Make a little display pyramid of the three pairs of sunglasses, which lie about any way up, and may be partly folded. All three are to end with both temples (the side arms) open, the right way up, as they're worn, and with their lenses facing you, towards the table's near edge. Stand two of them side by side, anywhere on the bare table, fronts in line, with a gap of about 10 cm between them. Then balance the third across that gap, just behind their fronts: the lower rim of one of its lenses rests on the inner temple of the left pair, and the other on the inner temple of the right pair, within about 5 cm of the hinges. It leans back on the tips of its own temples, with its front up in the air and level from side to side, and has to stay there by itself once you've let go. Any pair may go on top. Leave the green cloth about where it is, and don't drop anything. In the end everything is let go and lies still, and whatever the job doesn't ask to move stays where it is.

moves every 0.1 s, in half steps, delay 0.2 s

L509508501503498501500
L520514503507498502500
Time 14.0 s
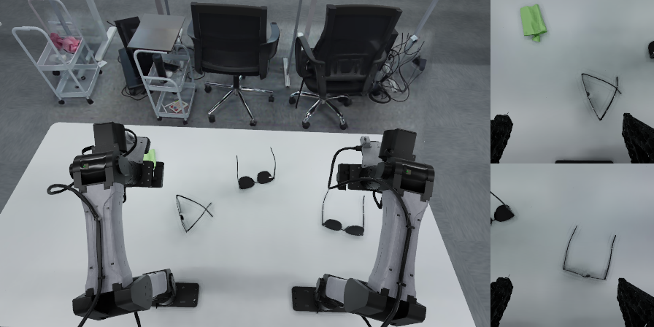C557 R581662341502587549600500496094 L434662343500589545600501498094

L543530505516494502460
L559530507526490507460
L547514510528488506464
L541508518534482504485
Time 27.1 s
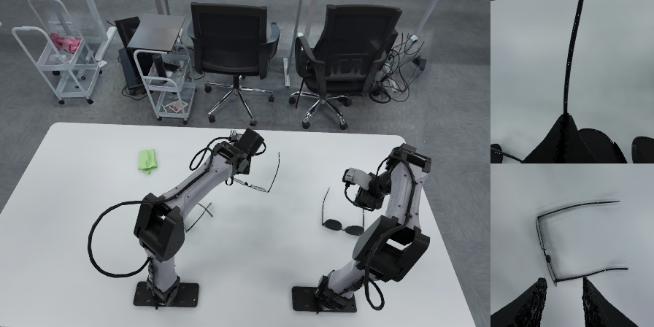C557 R597698340480598507548503588034 L493695374489585551599516494002

R461554466476484533500 L478550405442492488500
R463538471479492528500 L487564411440490489500
R468522478483496522500 L490558424452492493500
R471510479486498518500 L489570423449490496500
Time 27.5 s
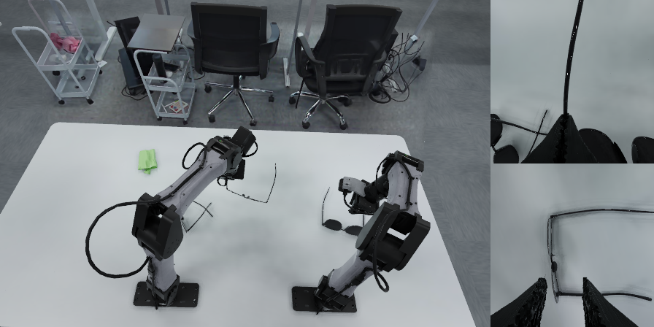C557 R595708337471596495535516592034 L490699365495595531599508493002

R473504480489500517500 L487572417445488496500
R473502480489500517500 L486572420447488495500
R473502480489502517500 L485570422452488497500
R473502480489500517500 L485548433463490499500
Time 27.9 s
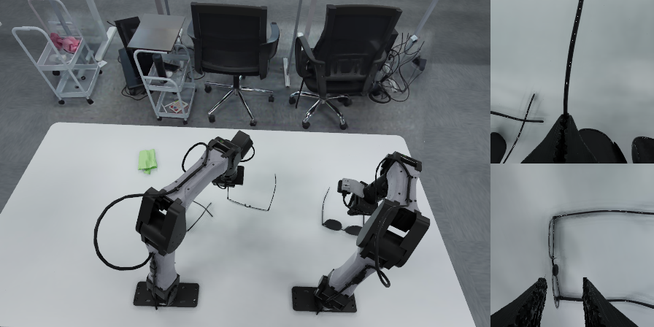C557 R595710337469595493534518592034 L491708360499599512600502495002

R473502480489502517500 L491540448472492500500
R473502480489500517500 L490536459479494502500
R473502480489500517500 L491540465482494503500
R473504480489500515500 L490530469486494501500
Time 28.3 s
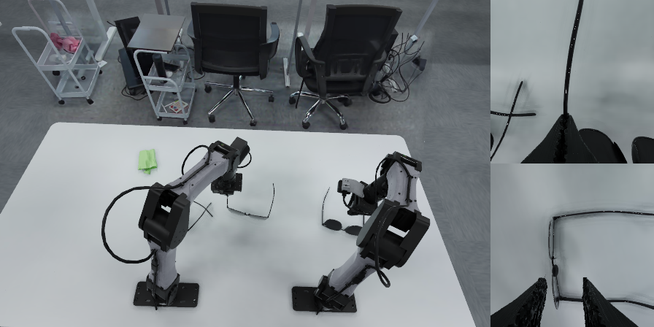C557 R595710337469595493533518593034 L490716354500600499600500497002

R473504480489502515500 L492524475489494500500
R473502480489502515500 L491522478490496502500
R475502480489502515500 L491522478490496502500
R475502480489502515500 L491524478490496502500
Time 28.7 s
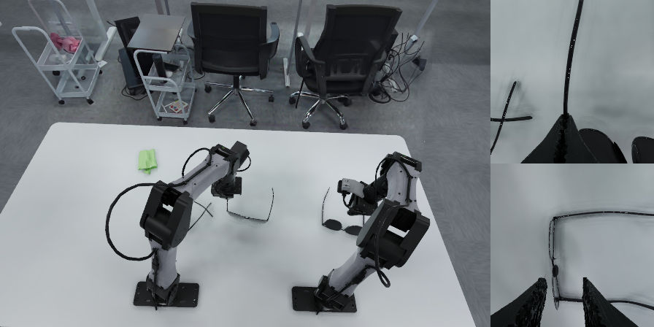C557 R595710337469595493533518593034 L490720353500600497600500497002

R475502480489502515500 L491522476490496502500
R475502480489502515500 L491522476488496502500
R475502480489502515500 L491522476488496502500
R475502480489502515500 L491518476488496502500
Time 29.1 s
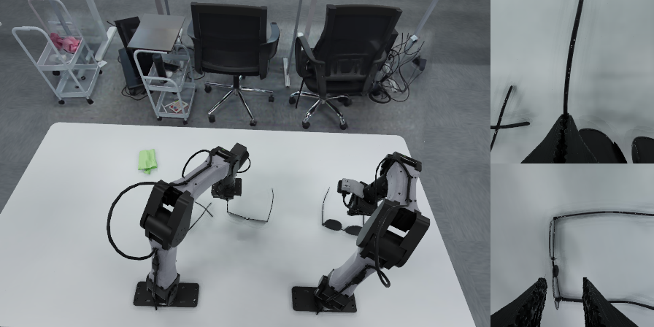C557 R595710337469595493533518593034 L490722353500600497600499498002

R476502482489502515500 L490514474488496502500
R480500482490500513500 L490510474489496504500
R484498487493500509500 L490508474491496504500
R489496487494500507500 L491506476491496504500
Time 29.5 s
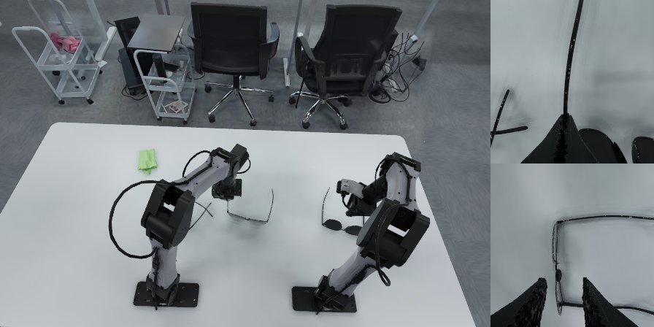C557 R593711336465593491533521592034 L490724353501600497600499498002

R489496489494500507500 L491504478491496504500
R491498488493500505500 L493502481492496501500
R491498488495500504500 L493502481493498503500
R492498490495500504500 L493502481493498503500
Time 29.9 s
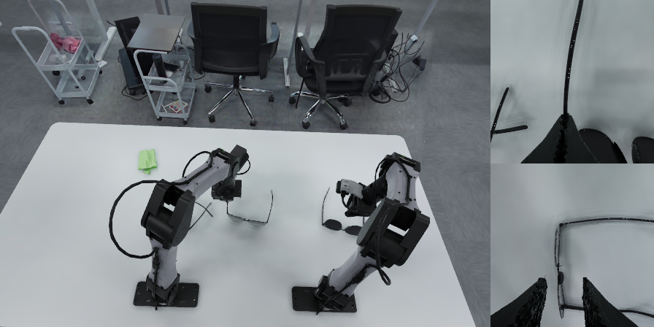C557 R592711336464593491533522592034 L489724352500600496600500498002

R492496490495500504500 L493502481493498503500
R492496490495500504500 L493502481493498503500
R492496490495500504500 L493502481493498503500
R494496490495500504500 L493502481493498503500
R492496490495500504500 L493500483493498503500
R492496490495500504500 L494498485494498502500
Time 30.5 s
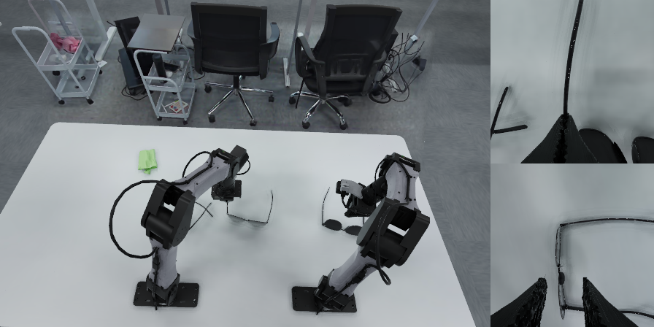C557 R592711335464593491533522592034 L489725352500600495600500499002

R492496490495500504500 L495498487
R494496490495500504500 L494498490
R492496490495500504500 L495498491
R493496492 L495496491
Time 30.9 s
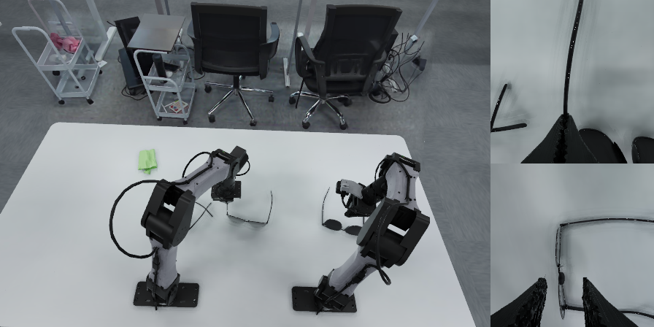C557 R592711335464593490533522592034 L489725351500600494600500500002

R493496494 L496496491
R495498493 L496496491
R495498493 L495496491
R495498493 L495496491
R495498493 L495496491
R495498493 L495496491
R496498495 L496496491
R497498497 L497496493
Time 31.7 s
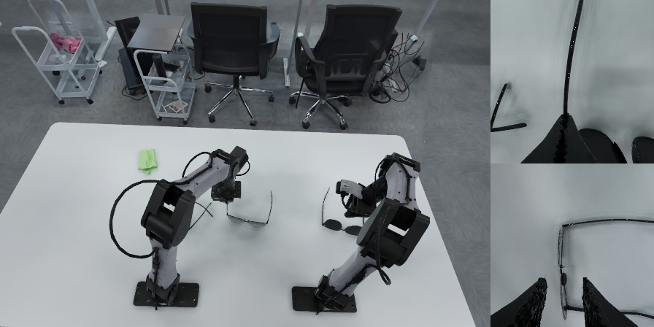C557 R592710335463592490533523592034 L489725351500600494600500500002

L498498494
L499498496
L499498496
L499498496
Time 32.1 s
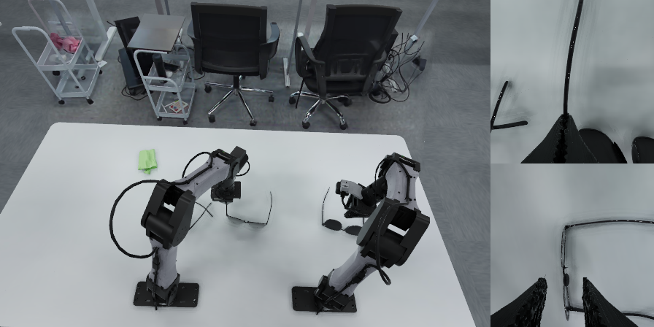C557 R591710334463592489532524591034 L489725351499600493600501500002

R496512495 L499498496498492501500
R491524493 L499498496498482501500
R484544487501502497500 L499498496498476501500
R486556491506504493500 L499500496500474500500
R490554502511504489500 L497500497500480500500
R493542516516504487500 L497498499500486500500
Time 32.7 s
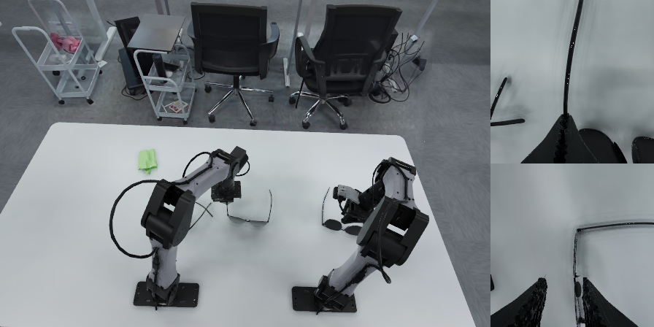C557 R589715329459590483532532589034 L489725350500600493600501507002

R499534524520504486500 L499496503502492499500
R496542523515502488500 L501496502
R498548522511502489500 L501496502502498499514
R497554520509500490500 L501496504502498499512
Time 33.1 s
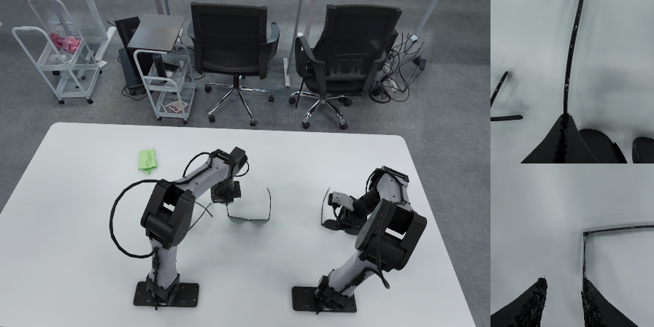C557 R586720327460590485533530590034 L488725350500600492599501513002

R501552519507500491500 L501496504502500499534
R504550520507500491500 L501496504502500499526
R504550520505500492500 L500496504502500499515
R504550520505500492500 L500496504
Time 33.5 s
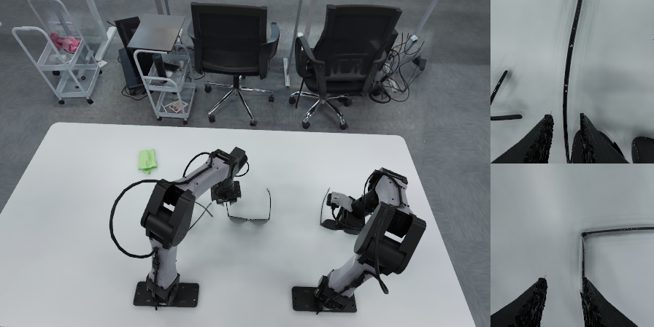C557 R585720327460591488534527590034 L489725350500600491599501514039

R504550520505500492500 L500496504
R505550519505500492500 L500496504
R505548519503498492500 L500490504
R505548519503498492500 L500484504
R505548519503498492500 L500468506
R505550519503498492500 L500456506
R505550519503498492500 L502454510
R505550519505498492500 L501454508
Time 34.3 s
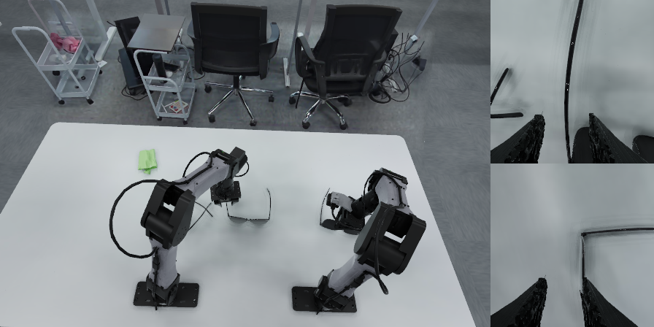C557 R585720327460591488534527590034 L488724349500600491599502514040

R505550519505498492500 L498456507
R505548519505498492500 L500456506
R505548519503498492500 L500458506
R505548519503498492500 L500462504
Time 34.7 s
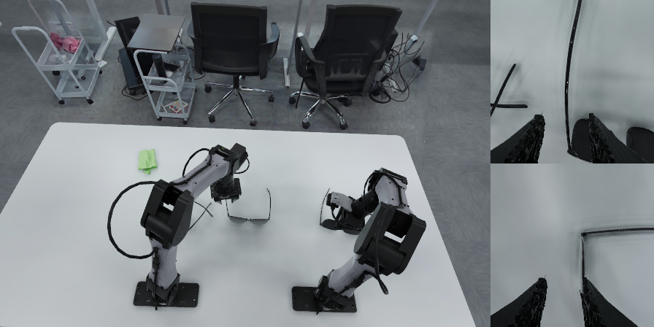C557 R585720327460591488534527590034 L488721350500600490599502514040

R505548519503498492500 L500460504
R505550519503498492500 L501458508506500498500
R505550519505498492500 L501460508507500497500
R505550519505498492500 L501466508507500497500
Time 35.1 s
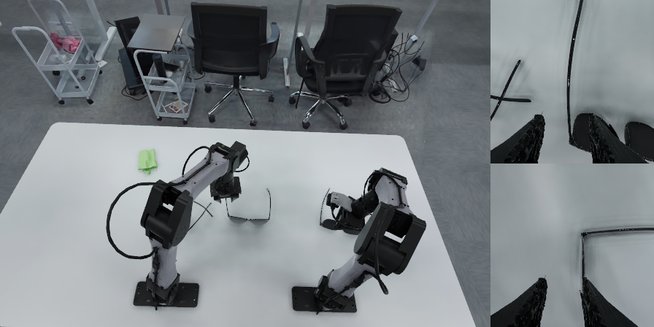C557 R585720327460591488534527590034 L488718350499599490599502514040

R505548519505500492500 L500472506506500498500
R505548519503498492500 L502472506507500497500
R505548519503498492500 L503472507507500497500
R505548519503498492500 L503472507507500497500
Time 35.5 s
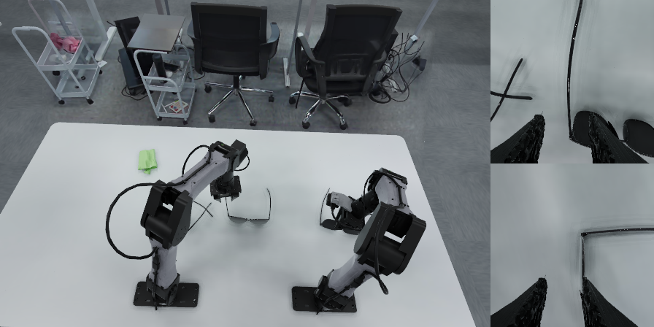C557 R585720327460591488534527590034 L488717350499599489599503514040

R505550519503498492500 L503472507507500497500
R505550519505498492500 L503472507507500497500
R505550519505498492500 L504472509507500497500
R505548519505498492500 L504472509507500497500
R505548519503498492500 L503474507507500497500
R505548519503498492500 L500478506506500498500
R505548519503500492500 L500478506506500498500
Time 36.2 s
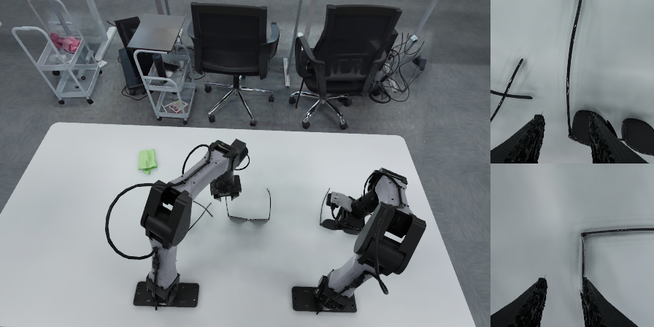C557 R585720327460591488534527590034 L488717350499599490599502514040

R505550519503498492500 L500478506506500498500
R505550519505498492500 L502478506507500497500
R505550519505498492500 L502480506507500497500
R507548519503498492500 L500480506506500498500
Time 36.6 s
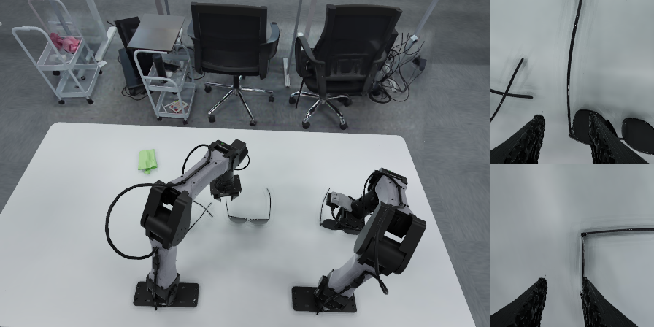C557 R585720327460591488534527590034 L488716350499599490599502514040

R505548519503498492500 L500482506506500498500
R505548519503498492500 L502484506506500498500
R505550519503498492500 L501486504
R507550519503498492500 L500486504
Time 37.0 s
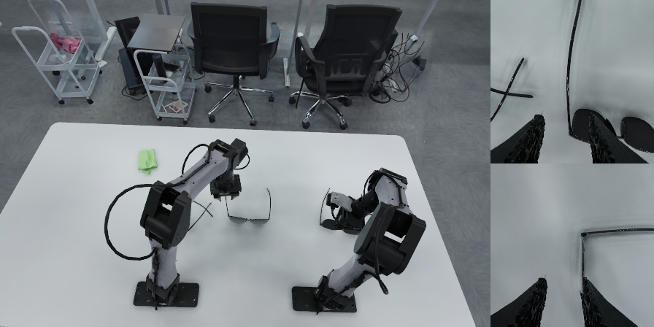C557 R585720327460591488534527590034 L488716350499600490599502514040

R507550519505498492500 L500486504
R507550519505498492500 L501486504
R507550519505498492500 L500486504
R507548519503498492500 L500486504
R507548519503498492500 L500486504
R508554521505498490500 L501486504
R509562522505498490500 L501486504
R509564524505498490500 L500488504
R510568526506498487500 L500490504
R511574528506498487500 L500490504
R512576530508498486500 L501490504
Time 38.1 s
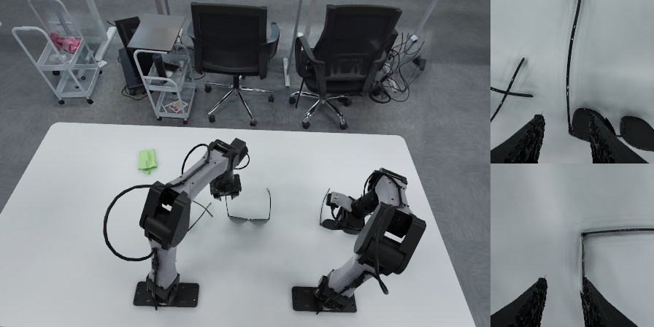C557 R584720328460591488534527590033 L488715350500600491599502514040

R512576530506498487500 L501490504
R512576530506498487500 L501490504
R512576530506498487500 L501490504
R512574530508498486500 L501490504
R513574529508498486500 L501490504
R513574529508498486500 L501492504
R513574529508498486500 L501496504
R513574529508498486500
R513576529508498486500
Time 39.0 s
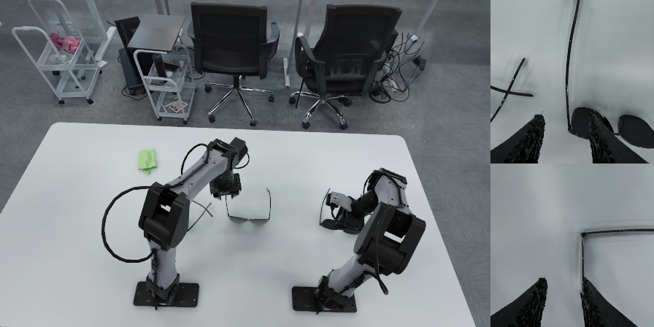C557 R584720328460591488534527590033 L489714351500600492599501514040

R513576529506498487500
R514582531507498484500
R515586533507498484500
R516590537509498484500
R518588536509498484500
R518586536509498484500
R518586536509498484500
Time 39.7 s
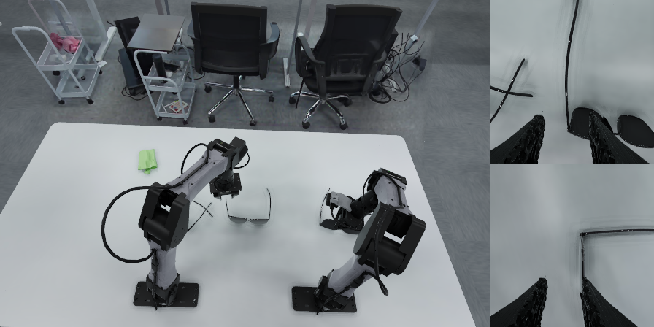C557 R584720328460591489534526590033 L489714351501600492599500514040

R518586536509498484500
R518586536509498484500
R518586536509498484500
R518586536509498484500
R518586536509498484500
R515570528508498486500
R511554522505498490500
R507528512502500495500
R501504504500500500500
R501494502
R503482501
R511480506499500498510
R520478512500500496510
R524480517503498492506
R523484515503498492500
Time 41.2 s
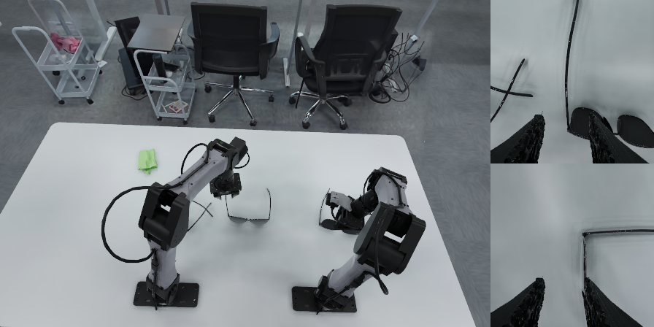C557 R584718328459590488534528590043 L489714351501600492599500514040

R524488512503498492500
R528490513503498490500
R531492514503498490500
R530492510503498490500
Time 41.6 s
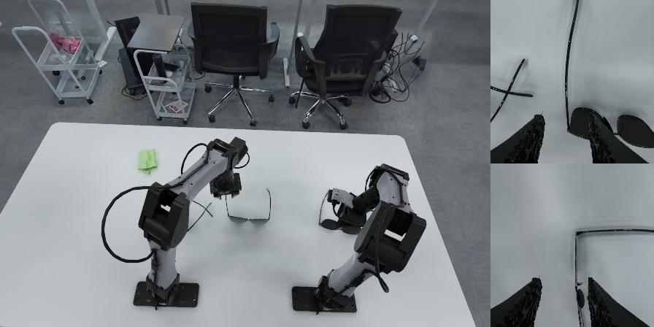C557 R585717330459591488534527590043 L489714351501600492599500514040

R526494505503498490500
R522494502501500491500
R522494502501500491500
R520494503501500491500
